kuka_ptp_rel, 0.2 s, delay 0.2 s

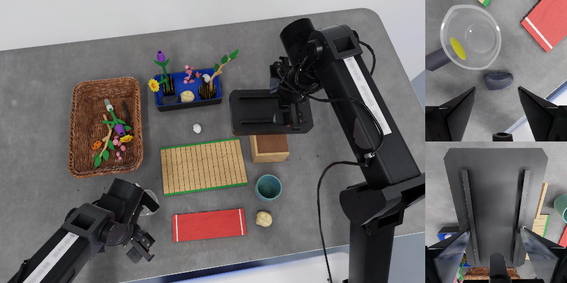R joints 10 133 139 -89 -8 105, 453 -192 161, 10 16 -98, -99 9 -8, 72. L joints -28 87 53 -55 -1 22, 216 186 52, 0 1 -100, -77 -64 -1, 63. Camera 161 0 743, 36 -5 -93, -13 -99 0

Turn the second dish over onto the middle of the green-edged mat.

R: PTP_REL {A1 -0.08, A2 -0.10, A3 -0.22, A4 0.10, A5 -0.02, A6 -0.08}
R: GRIP(31.7)
L: GRIP(61.5)
